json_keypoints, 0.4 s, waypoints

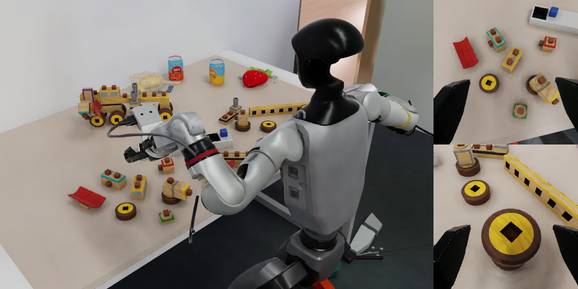R 274 -298 69, 79 36 -49, 42 -91 0, 82. L 228 326 197, 76 -11 -65, -15 -99 0, 83. Camera -525 738 754, 65 -54 -54, -64 -77 -1
{"right": {"points": [179.6, -342.0, 128.4, 253.2, -252.0, 69.2, 295.7, -345.0, 69.1]}, "left": {"points": [136.9, 339.0, 274.1, 220.1, 274.7, 196.6, 235.2, 376.8, 196.7]}}

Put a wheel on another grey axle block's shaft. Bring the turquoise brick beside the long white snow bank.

{"right": {"points": [168.1, -347.2, 151.5, 244.6, -264.0, 92.0, 280.8, -343.2, 91.7]}, "left": {"points": [149.2, 321.9, 235.8, 250.1, 293.0, 168.9, 252.6, 358.7, 177.1]}}
